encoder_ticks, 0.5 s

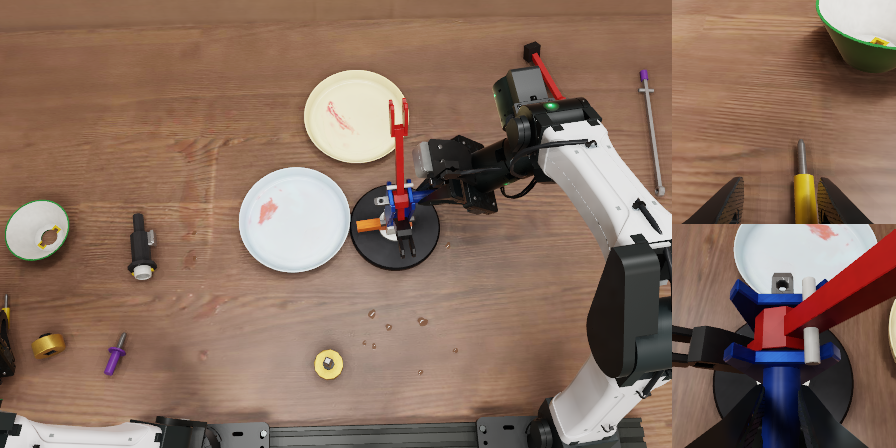R joints 7 108 80 -59 -44 -86, 341 -87 140, -5 69 -72, 100 9 1, 17. L joints 80 117 50 5 56 62, 196 590 29, 86 12 -49, 11 -99 -6, 36. Camera 36 40 917, 32 1 -95, -2 -100 -1
2130,3282,2962,1377,1544,1065,17,2962,3384,2618,2104,2690,2750,36

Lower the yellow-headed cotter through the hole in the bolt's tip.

2130,3282,2962,1377,1544,1065,0,2952,3403,2598,2135,2678,2715,37
